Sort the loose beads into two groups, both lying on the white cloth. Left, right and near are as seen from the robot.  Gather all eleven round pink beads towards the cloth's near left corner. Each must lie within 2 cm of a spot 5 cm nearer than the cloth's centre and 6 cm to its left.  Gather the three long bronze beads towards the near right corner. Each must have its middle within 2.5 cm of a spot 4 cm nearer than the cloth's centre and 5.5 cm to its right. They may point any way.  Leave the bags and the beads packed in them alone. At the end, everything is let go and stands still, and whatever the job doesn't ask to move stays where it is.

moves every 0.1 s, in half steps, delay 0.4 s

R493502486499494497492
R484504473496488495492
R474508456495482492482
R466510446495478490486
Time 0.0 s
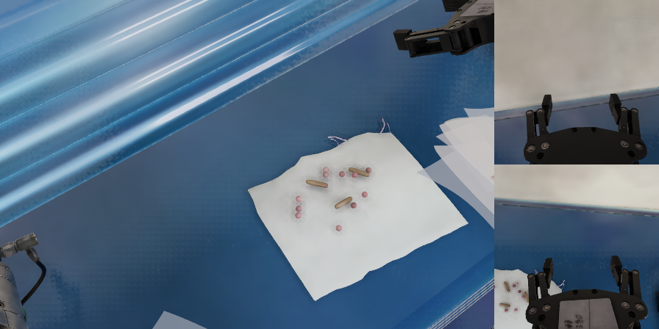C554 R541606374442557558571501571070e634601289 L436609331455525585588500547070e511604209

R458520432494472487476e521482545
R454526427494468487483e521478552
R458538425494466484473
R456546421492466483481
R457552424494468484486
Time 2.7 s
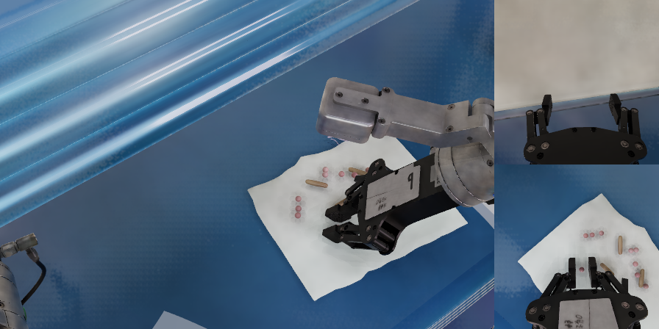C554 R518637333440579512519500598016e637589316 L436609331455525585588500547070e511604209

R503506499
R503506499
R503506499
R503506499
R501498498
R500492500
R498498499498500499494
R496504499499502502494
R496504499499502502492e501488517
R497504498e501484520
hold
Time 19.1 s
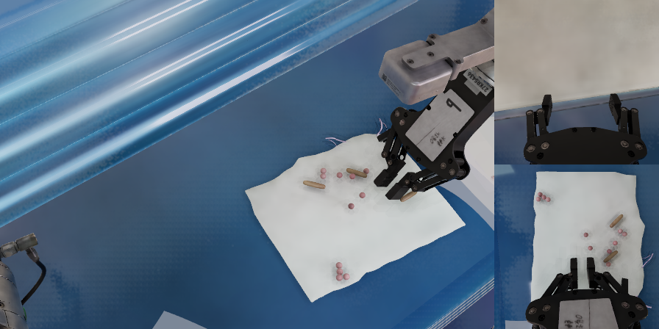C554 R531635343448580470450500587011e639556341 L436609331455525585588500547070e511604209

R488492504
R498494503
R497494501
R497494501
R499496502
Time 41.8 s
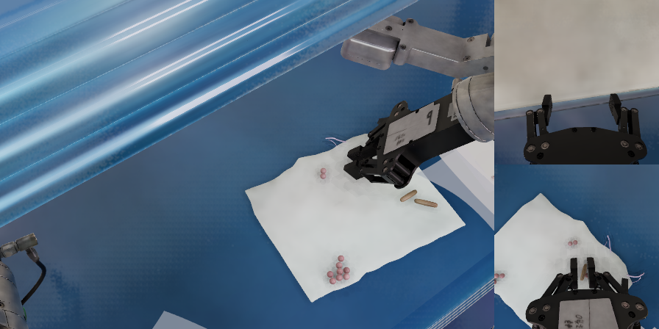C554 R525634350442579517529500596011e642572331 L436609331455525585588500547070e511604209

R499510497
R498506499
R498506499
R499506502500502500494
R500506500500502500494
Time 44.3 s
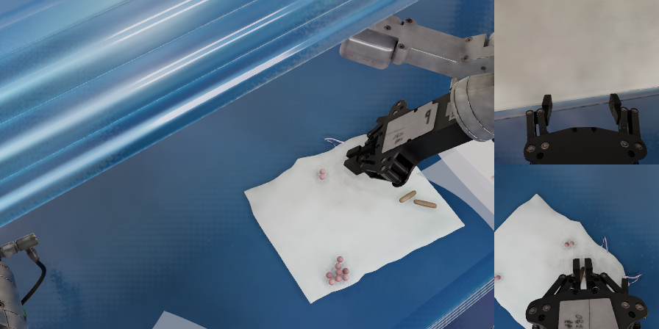C554 R525634351442579519530500595006e643572331 L436609331455525585588500547070e511604209

R536512466
R519512482
R508512491
R502508497
R502506497
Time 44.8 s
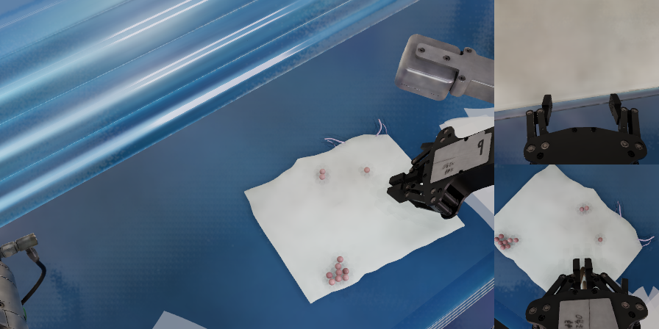C554 R535634342441579519530500595006e652567328 L436609331455525585588500547070e511604209

R502504497
R502504497
R501504498
hold
hold
hold
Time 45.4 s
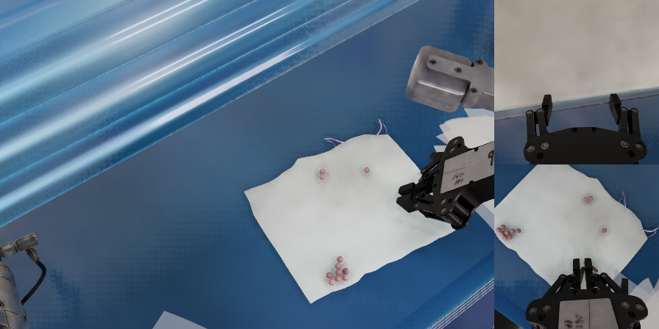C554 R536635340442579518530500595006e653567327 L436609331455525585588500547070e511604209

hold
R500500500500500500514
R500500500500500500507
R499494502
R499488502
R475486527
R453488553
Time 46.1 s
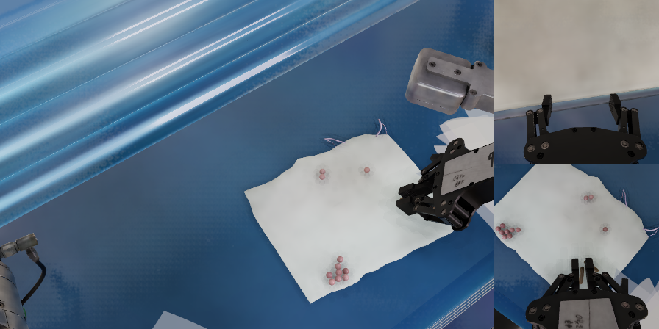C554 R537635340442579518530500595011e653567327 L436609331455525585588500547070e511604209

R446490560
R451492554
R472494532
R490494512
hold
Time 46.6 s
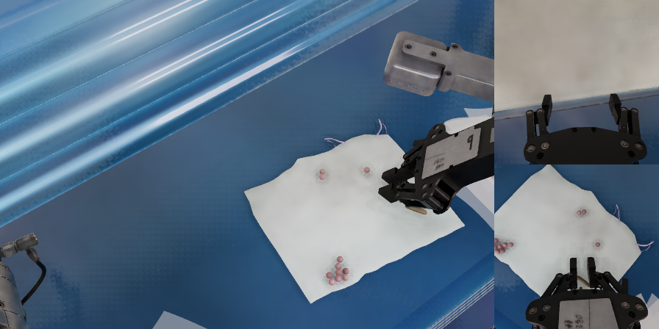C554 R532635345442580518529500596013e649569329 L436609331455525585588500547070e511604209

hold
R499500504
R503504507
R503512507
R502518504
R502516501
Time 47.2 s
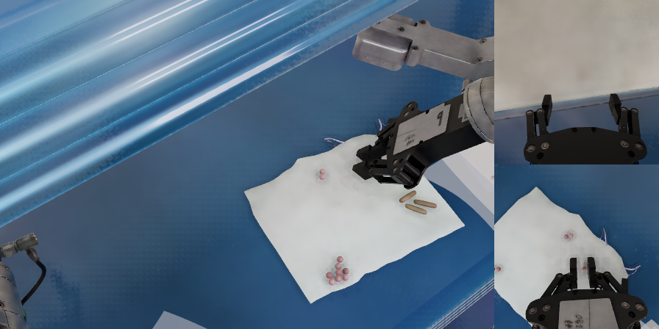C554 R527634350442579518530500595013e644571330 L436609331455525585588500547070e511604209

R499512497
R498506499500500500493
R500506500500500500493
R500504500
hold
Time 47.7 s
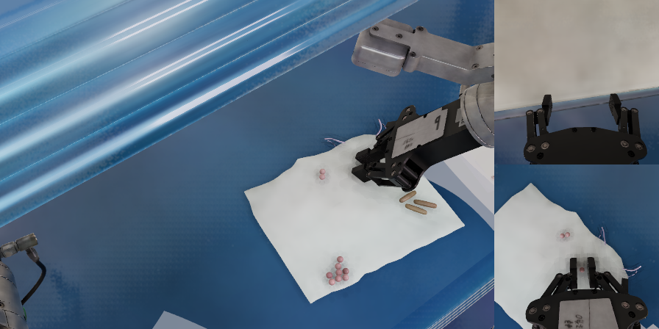C554 R527637351442579519530500595013e644571330 L436609331455525585588500547070e511604209

R501488498
R503476499
R499476502500500500507
R498486506
R498494503
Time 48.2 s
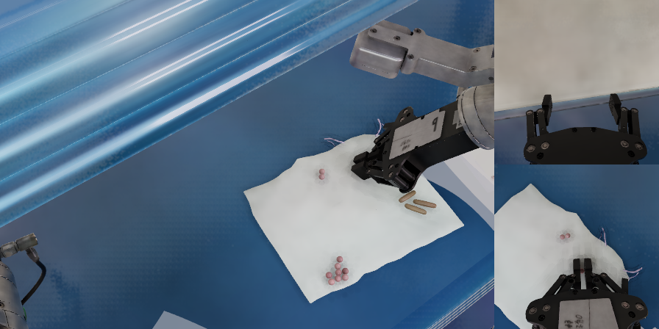C554 R527637351442579519530500595005e644572330 L436609331455525585588500547070e511604209

R498494503
R498494503
R499494502
hold
hold
hold
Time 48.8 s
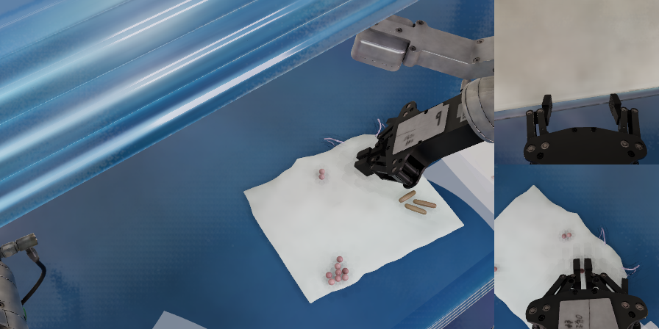C554 R527635351442580518530500596005e644571331 L436609331455525585588500547070e511604209

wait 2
R494500477
R486500452500498500500
R475502417497494501500
R474504404497494501500
R473506399497494501500
R474506401497494501500
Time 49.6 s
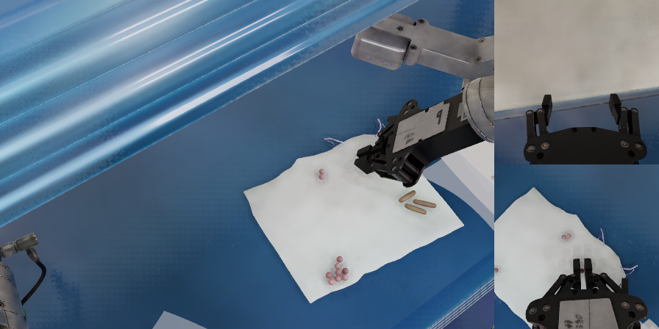C554 R526634349442579520530499595005e643572330 L436609331455525585588500547070e511604209

R479506419
R485508440
R492510468
R497508483
R501504496
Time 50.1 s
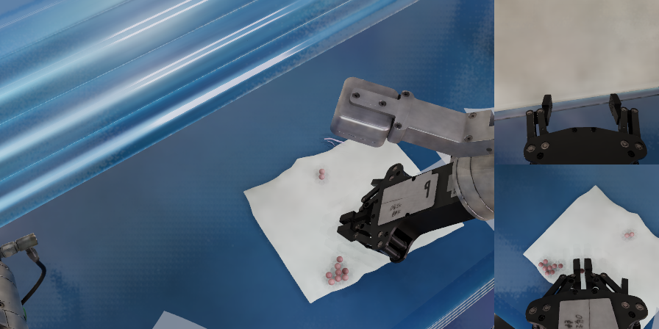C554 R520634329441579518527499596005e639580326 L436609331455525585588500547070e511604209

R501504496
R501504496
R499504497
hold
hold
hold
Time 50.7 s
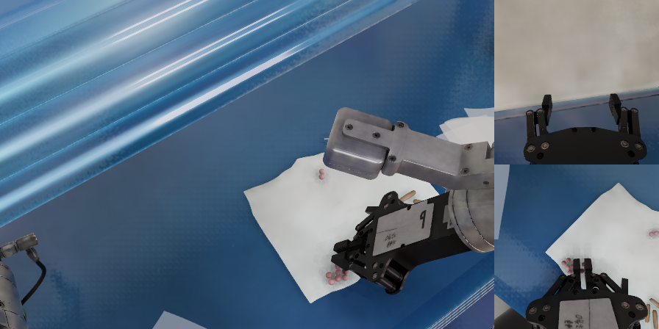C554 R519635324441579516526500596005e637582325 L436609331455525585588500547070e511604209

hold
R500500500500500500514
R500498500500500500508
R501494503
R500488507
R498488525500496500508
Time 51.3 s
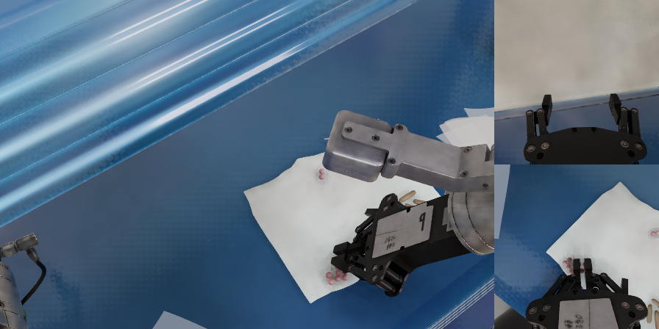C554 R519635324441579516526500597007e637583325 L436609331455525585588500547070e511604209

R496488546502492501508
R493494577503490499505
R490496592503488499500
R490496599506488499500
R491496594503488499500
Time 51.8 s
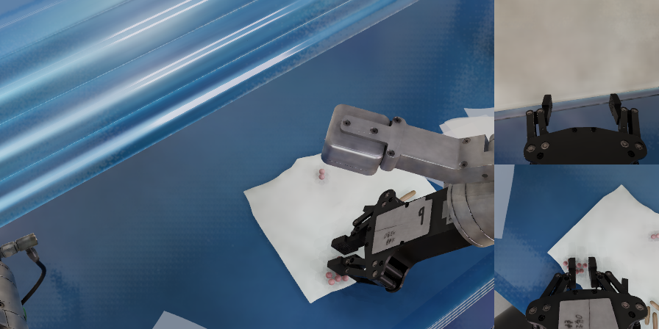C554 R519634325441579513523501597018e637581326 L436609331455525585588500547070e511604209

R492496574503492499500
R495496559503496499500
R497498527
R500498514
hold
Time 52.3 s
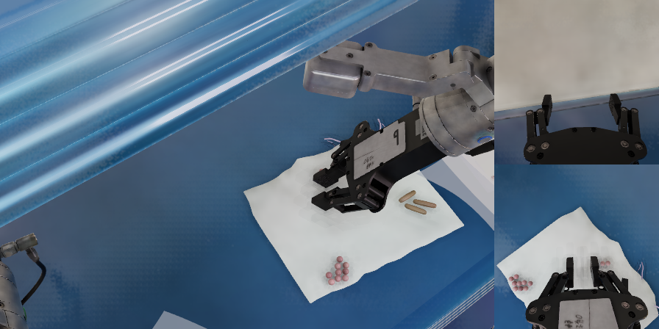C554 R516634344439579506511501599020e635572334 L436609331455525585588500547070e511604209

R501498503
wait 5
R501510503
R501522503
R502522501501500498494
R499516494498500499494
R498508496500500500490
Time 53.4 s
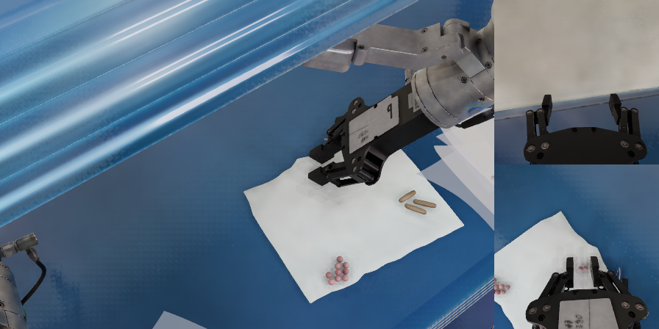C554 R515634349439579506510500600020e634570336 L436609331455525585588500547070e511604209

R499508497500500500493
R498504496
R499504494
R501490496
R501476496
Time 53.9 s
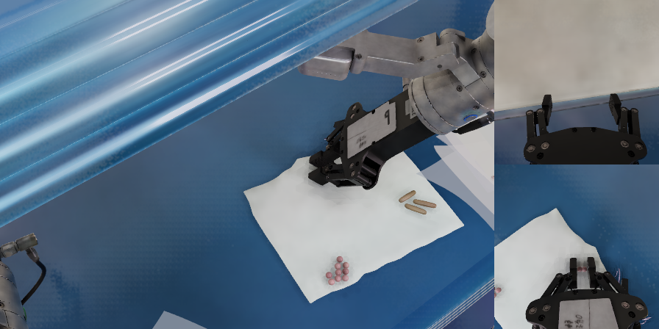C554 R515637350439579507510499599012e634571336 L436609331455525585588500547070e511604209

R498478499
R497486505
R499496502
hold
hold
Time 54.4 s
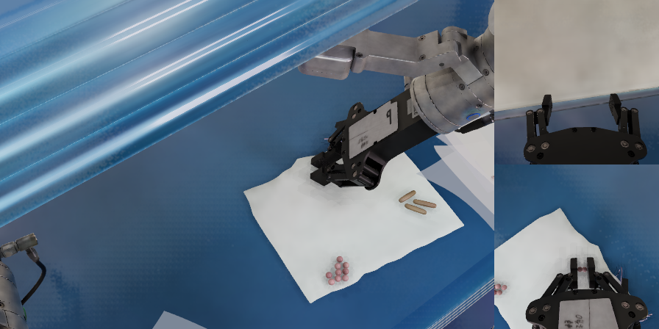C554 R516635349440580506510499600012e634570336 L436609331455525585588500547070e511604209

hold
R500498478
R502498453
R503502423
R501502410
R500502405
R499502406
R499504428
